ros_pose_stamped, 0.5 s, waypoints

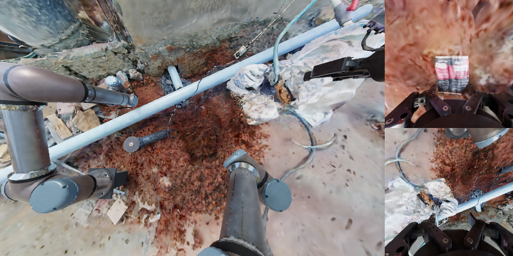R 374 -491 756, 46 2 -89, 1 100 2, 88. L 677 484 103, 11 13 -99, -25 96 10, 88. Camera 136 -104 1029, 27 0 -96, 0 -100 0
right_pose: {position: {x: 0.3741, y: -0.4907, z: 0.7562}, orientation: {x: 0.007, y: 0.971, z: 0.010, w: 0.238}}
right_gripper: {position: 0.0876}
left_pose: {position: {x: 0.6766, y: 0.4840, z: 0.1030}, orientation: {x: -0.121, y: 0.989, z: 0.056, w: 0.061}}
left_gripper: {position: 0.0876}

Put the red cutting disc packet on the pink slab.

left_pose: {position: {x: 0.6769, y: 0.4840, z: 0.1045}, orientation: {x: -0.121, y: 0.989, z: 0.055, w: 0.060}}
left_gripper: {position: 0.0364}
